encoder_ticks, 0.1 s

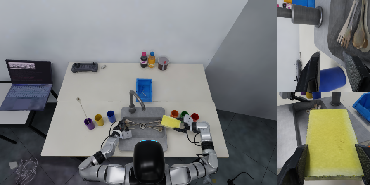R joints -26 -66 13 18 45 4 75, 300 -182 135, 28 88 -38, 95 -31 -2, 58. L joints -17 59 -38 -29 23 32 -8, 328 144 70, 86 -28 -43, -46 -8 -88, 31. Camera -86 32 1086, 54 1 -84, 0 -100 -1
1747,1302,2192,2248,2559,2092,2905,58,1853,2721,1612,1718,2313,2417,1956,31

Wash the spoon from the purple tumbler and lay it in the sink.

1747,1302,2192,2248,2559,2092,2905,35,1998,2794,1814,1868,2090,2104,2101,32
